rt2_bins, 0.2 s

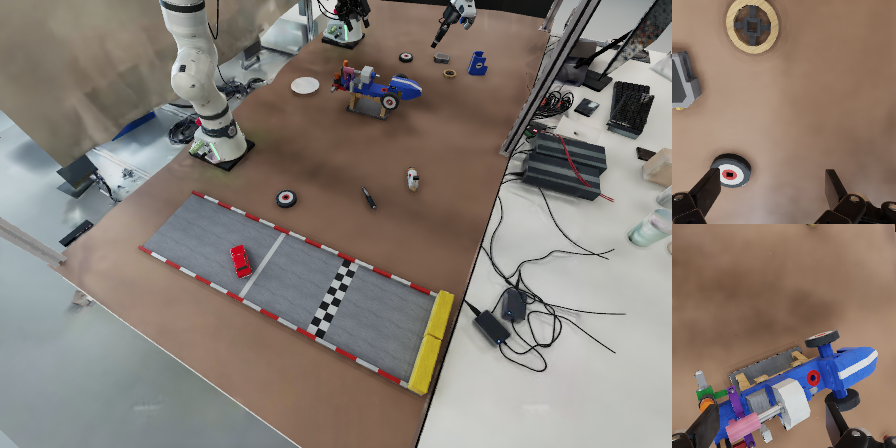R 282 60 299, 43 10 -90, 89 -22 40, 88. L 513 404 151, -34 -3 -94, 11 -99 -1, 87. Camera 846 -1128 869, -28 48 -83, 87 49 -2

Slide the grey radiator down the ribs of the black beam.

0 130 131 131 124 127 139 0 132 144 123 129 126 127 0
